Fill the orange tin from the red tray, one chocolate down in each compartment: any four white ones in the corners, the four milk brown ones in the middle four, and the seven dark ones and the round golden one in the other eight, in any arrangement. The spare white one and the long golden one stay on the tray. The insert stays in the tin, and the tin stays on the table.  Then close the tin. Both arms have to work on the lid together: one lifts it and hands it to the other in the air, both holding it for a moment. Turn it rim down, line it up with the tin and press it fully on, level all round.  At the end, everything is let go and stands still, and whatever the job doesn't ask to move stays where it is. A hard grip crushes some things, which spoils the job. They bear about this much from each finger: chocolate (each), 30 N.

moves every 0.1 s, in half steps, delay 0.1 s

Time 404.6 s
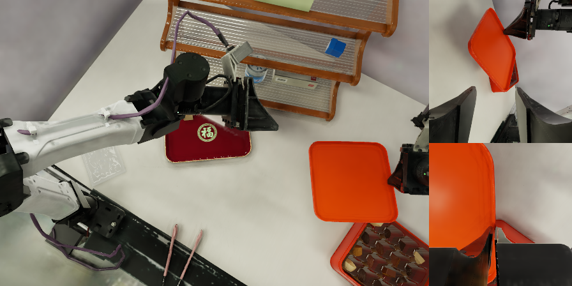C574 R605661275499595532600501499002 L535637301598520503519411458046

R512466535520498495499 L547524469478502483500
R513466537520498495499 L545526466477502481500
R513466534520498495499 L539528465475502482500
R514470531517498494499 L538528466475502482500
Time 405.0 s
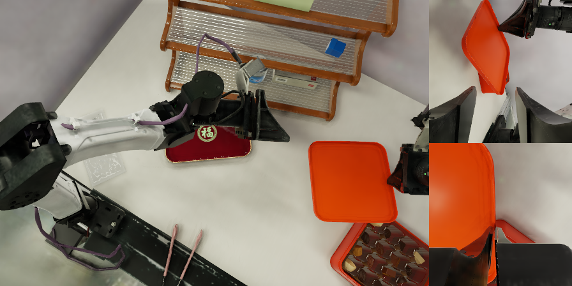C574 R605660276499594534600502500002 L542644296599515498514406468046

R510480520511498496499 L533526462476504484500
R505490509505500497499 L530522461477504481500
R504494502 L524524458476504484500
L521524457476504484500
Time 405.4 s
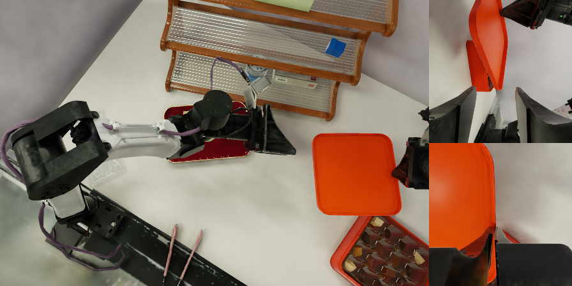C574 R606658280500592540600500501002 L547651290599511494510403480046

L512510469482502485500
L511504472485502486500
L508502474487502487500
L508504474487502487500
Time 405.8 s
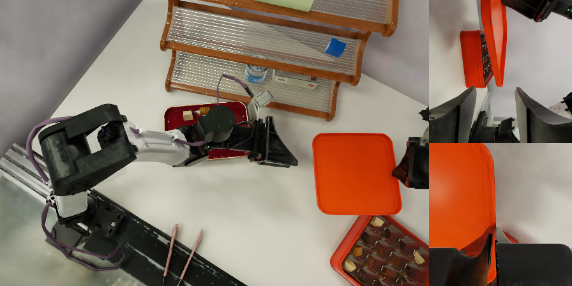C574 R606658280500592540600500501002 L549656285599507490506401489046

L504508476489502490500
L504508479490500492500
L502502485491500493500
L504502484493500492500
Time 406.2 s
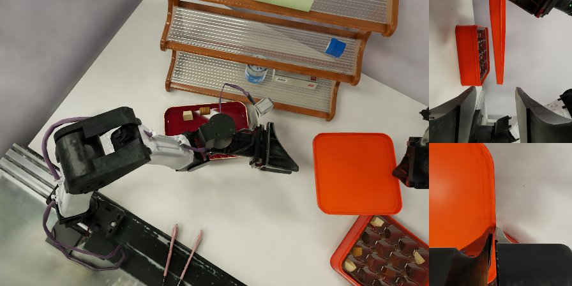C574 R607657280500592540600500501002 L550659282599504488503400494046

L503506482491500493500
L503510482491500493500
L503508482491500493500
L502504487494500494500
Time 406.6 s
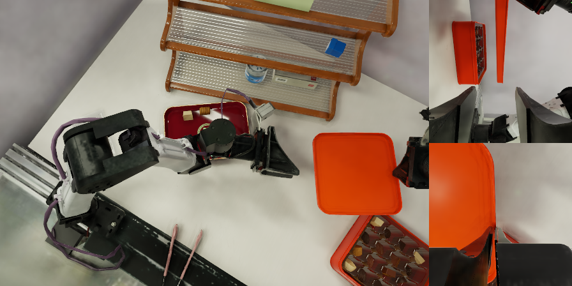C574 R607657280500592540600500501002 L551660280599502486501400498046

L500498493497498495500
L501494497
L499494498
L499496498
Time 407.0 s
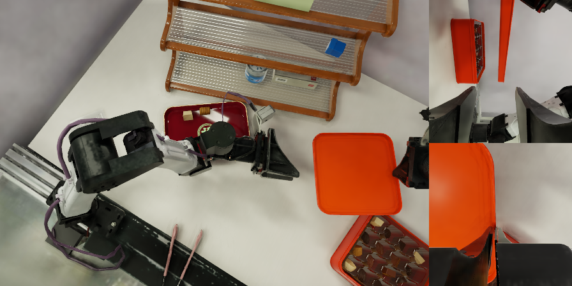C574 R606657280500592540600500501002 L551661279599501486500400500046

L499496498
hold
hold
hold
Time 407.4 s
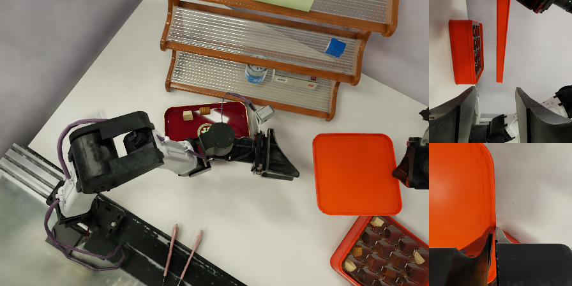C574 R606657280500592540600500501002 L551660279599499487499400500046

hold
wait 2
L516502500
L531498500502502503500
L547494500
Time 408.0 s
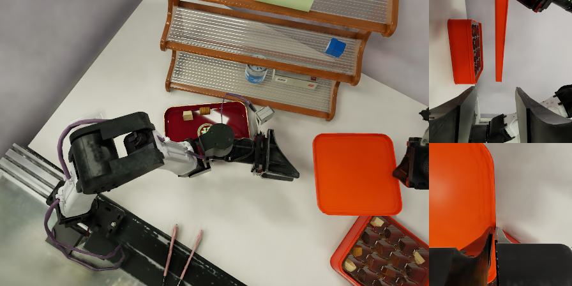C574 R607657280500592539600499500002 L551661278599499487499400500046

L558488503505502501500
L544490504
L538500505505500504500
L534506505504500507500
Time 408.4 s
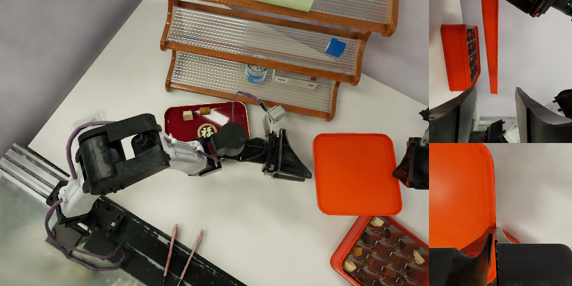C574 R607657280500592539600499500002 L557659278599498485498400499046

L532504506503500505500
L531500505505500504500
L527502502
L528502504
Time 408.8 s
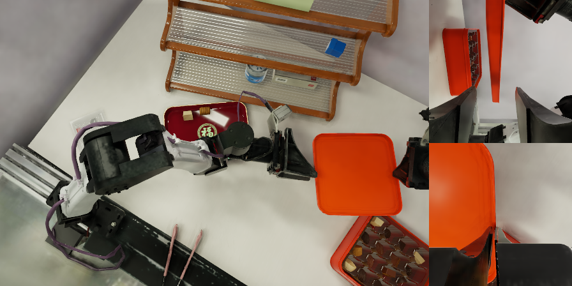C574 R607657280500592539600499500002 L561659279599499486499400500046

L524500504
L524500504
L525498503
L528496504
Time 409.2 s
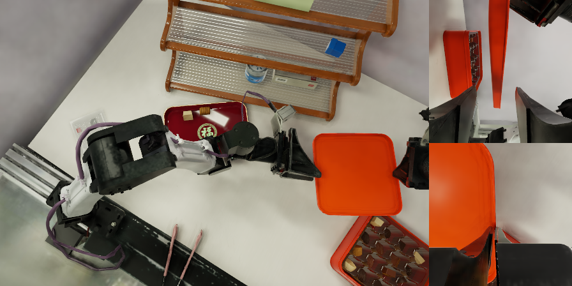C574 R607657280500592539600499500002 L563660279599500486500400500046

L524498502
L517498501
L511498503
L511498503
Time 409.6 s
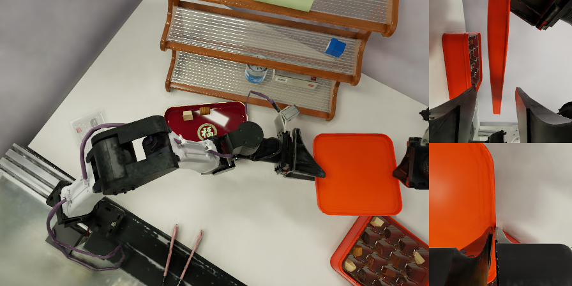C574 R607657280500592539600499500002 L565660279599500486500400500046

L509496504
L509496504
L508496502504500500460
L505498501503500501460
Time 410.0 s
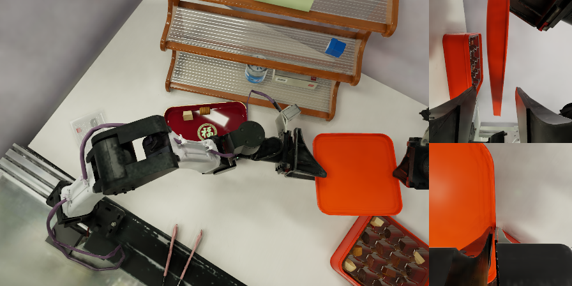C574 R607657280500592540600499500002 L566659279599501486500400499040

L503500501503500501467
L501500502500500500490
L500502500500500500490
L500502500500500500490
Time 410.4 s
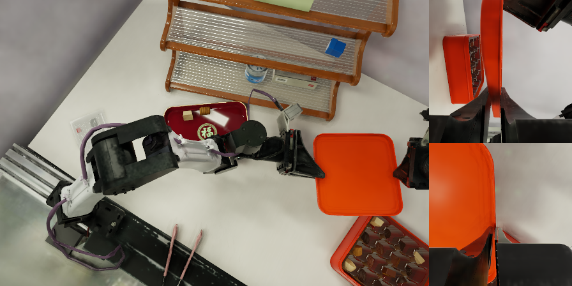C574 R607657279501592540600499500002 L566659279599501486500400497011

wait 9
R498500501501500502521
R498500501501500502521
R498500501501500502519
L500490500
L500480500
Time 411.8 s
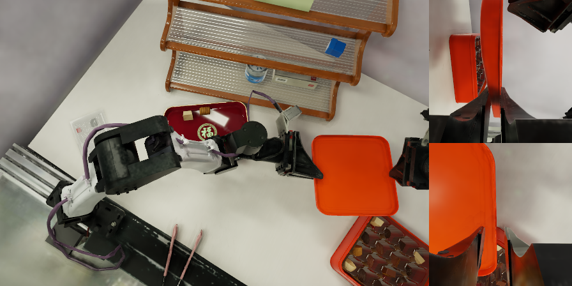C574 R607657279501592540600499500022 L566662279599503486503400498011

L500478500
L500480500
L500480500
L500480500
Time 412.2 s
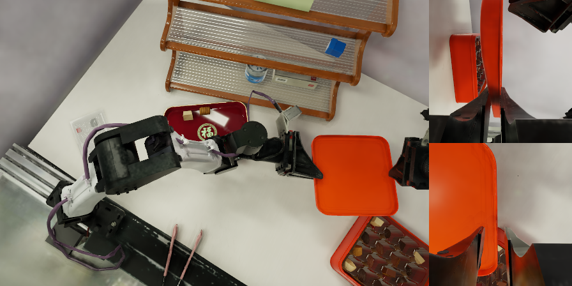C574 R606657280500592540600500501022 L566662279599503486503400498011

R499488498 L500480500
R497474499 L500482500
R496460498 L500482500
R492458495 L500482500
R489464478497506502500 L500484500
R488470465497510502500 L500486500
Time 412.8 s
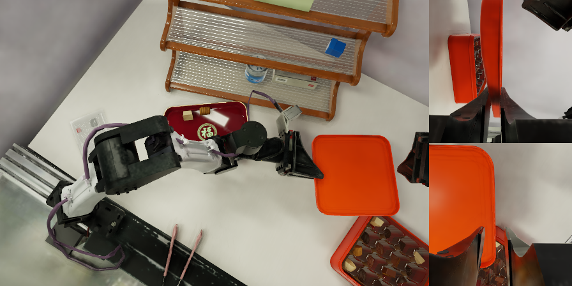C574 R607649281502590543600497500022 L566661279599502486502400498011

R486474450499516503500 L498488501
R486470441500520500500 L500488500
R486474434502524499500 L500490500
R492478437503526498500 L500492500
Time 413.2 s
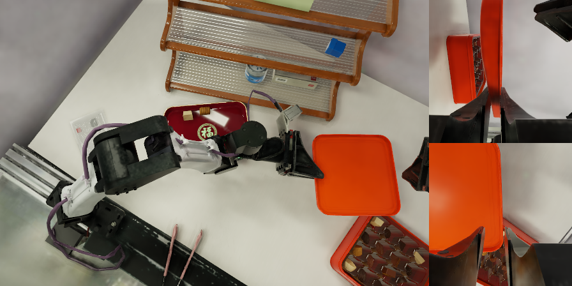C574 R604642275504589546600498495022 L566661279599502486501400497011

R495486438503528498500
R497486441502530496500
R500484442504532495500
R500482442506532494500
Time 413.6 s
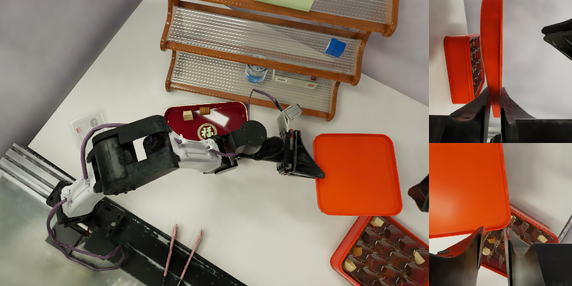C574 R601635266510586549599498485022 L566660279599501486501400497011

R500480437506534494500
R500478434506534494500
R500476434507536496500
R499478433505536497500
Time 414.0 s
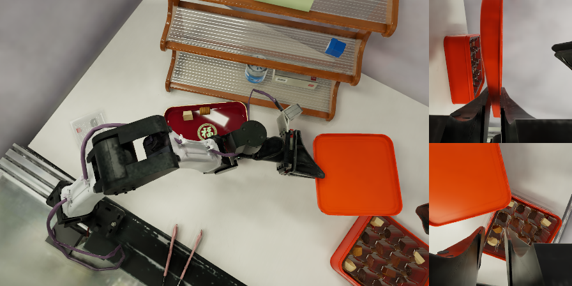C574 R598627256519582554596497472022 L566660279599501486501400497011

R500480430503538498500
R498484427502538499500
R496488423500538500500
R495490421501538502500
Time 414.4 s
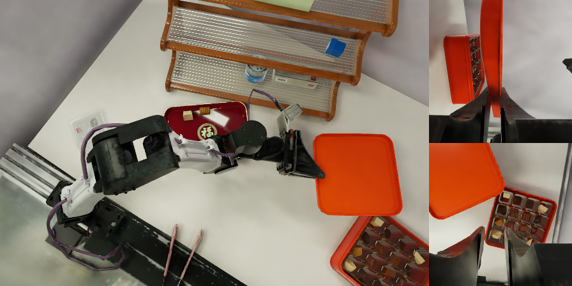C574 R596617247530576558591497458022 L566660279599501486501400497011

R495488421501538502500
R496488423499538503500
R496488423499538503500
R498486427499538503500
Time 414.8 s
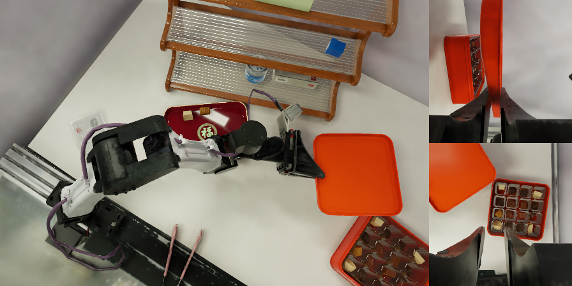C574 R592610235540571558583499444022 L566660279599501486501400497011

R500480430501538502500
R502472433502536499500
R508484455500528500500
R513500476496520500500
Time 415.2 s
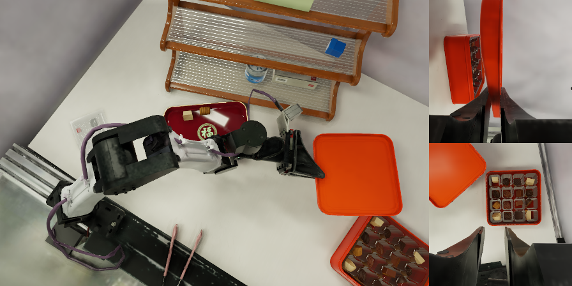C574 R589604225549568555574501433022 L566660279599501486501400497011

R518516491490514503500
R522520501490510503500
R524518502490510503500
R525516503492508502500
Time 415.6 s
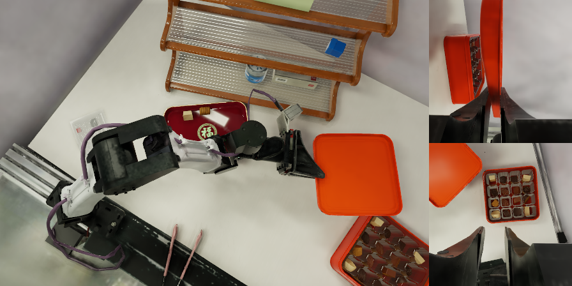C574 R589603222551567553571502430022 L566660279599501486501400497011

R521514504492506502500
R514510503496504500500
R508506502
hold
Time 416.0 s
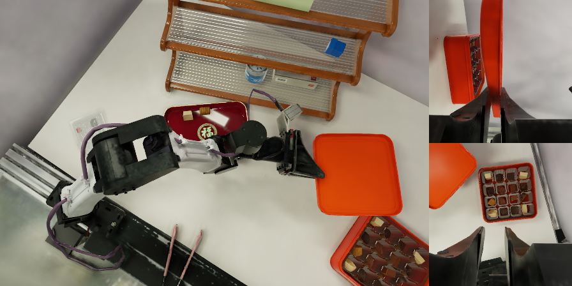C574 R591605223551570549569500428022 L566660279599501486501400497011

hold
hold
hold
hold
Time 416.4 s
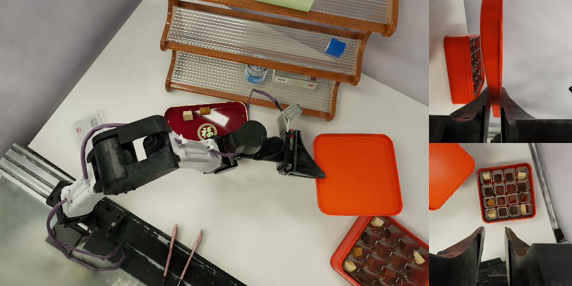C574 R592605222552570549569500427022 L566660279599501486501400497011

hold
hold
hold
hold
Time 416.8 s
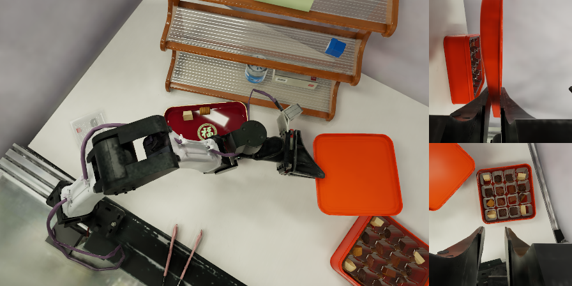C574 R592605222552570549569500427022 L566660279599501486501400497011

hold
L491494489513502499490
L483486480527502498490
L471476468542504496490
L463470457552506494490
L459476455558508495490
L458488458561508496490
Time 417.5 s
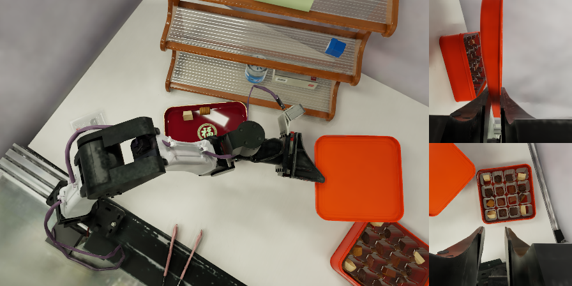C574 R592605222552570549569500427022 L564653275599499484496402481011

L458504462563506500490
L457514463561506501490
L458518465563508500490
L459518466563508500490
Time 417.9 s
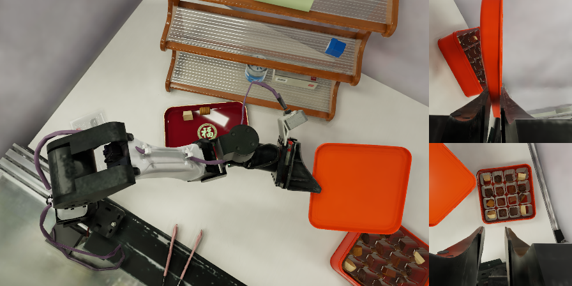C574 R592605222552570549569500427022 L559647269598500480491411455011

L461520470562508498490
L462522472562508498490
L466524471562508498490
L468526475562508498490
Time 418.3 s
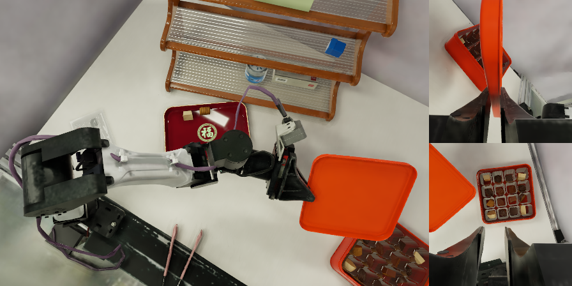C574 R592605222552570549569500427022 L554644265597501477485428432011

L472526477563510497490
L474528480562510495490
L481530484562510495490
L482534483561510496490
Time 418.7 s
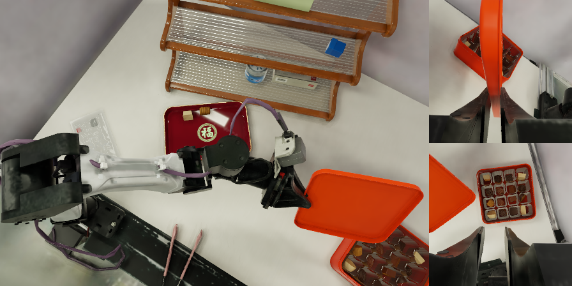C574 R592605222552570549569500427022 L552641262596503473478451416011

L489534481561510496490
L492532484560510494490
L501528486561512493490
L505522490562512491490
